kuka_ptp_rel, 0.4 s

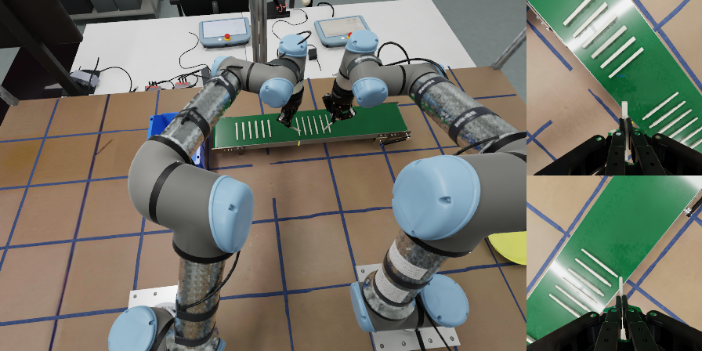R joints 89 -72 92 -112 -89 51, 614 -252 178, 1 0 -100, -78 -63 0, 4. L joints -117 -129 -61 -80 90 -77, 615 -80 178, 0 0 -100, 78 -63 0, 6. Camera 9 54 946, 46 -3 -89, -10 -100 -2

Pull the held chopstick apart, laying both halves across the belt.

R: PTP_REL {A1 -0.73, A2 2.51, A3 -1.21, A4 -1.24, A5 0.45, A6 -12.06}
R: GRIP(0.0)
L: PTP_REL {A1 0.96, A2 -1.98, A3 1.23, A4 0.60, A5 0.05, A6 12.33}
L: GRIP(0.0)
